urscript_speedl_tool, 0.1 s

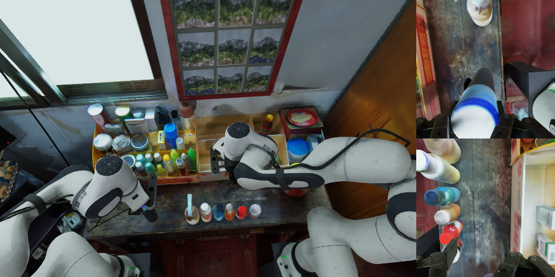R 88 946 419, 1 100 0, -7 0 100, 62. L -283 920 300, -1 100 1, 0 1 -100, 52. Camera 1179, -1 83 55, 100 2 0

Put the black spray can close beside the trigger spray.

speedl(in_tool([0.000, 0.000, 0.000, 0.00, 0.00, 0.00]), a=5) # right
rq_move(75) # right
speedl(in_tool([0.110, 0.005, 0.019, 0.00, 0.01, -0.07]), a=5) # left
rq_move(221) # left
